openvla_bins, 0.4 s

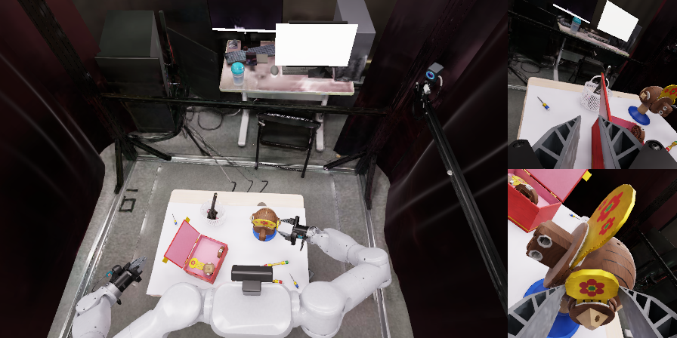R 126 282 1395, -85 -18 49, 15 -98 -10, 49. L -470 390 1214, 47 -53 71, 85 6 -52, 17. Camera 1518, -1 -54 -84

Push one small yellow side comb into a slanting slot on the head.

128 128 127 128 130 127 209 128 128 128 128 128 128 56
